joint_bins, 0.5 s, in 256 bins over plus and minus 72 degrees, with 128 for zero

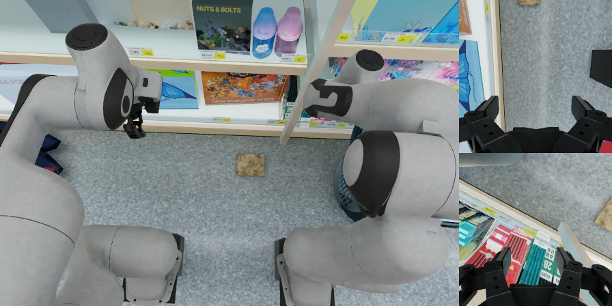R joints -11 5 2 -143 1 154 98, 491 -324 197, 11 -1 -99, -46 88 -6, 54. L joints 0 -41 1 -152 -1 113 45, 341 247 390, 3 -2 -100, -100 0 -3, 85. Camera -14 5 1114, 34 1 -94, 4 -100 1

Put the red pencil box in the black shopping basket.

132 141 125 131 125 146 152 160 128 128 128 128 128 128 128 255
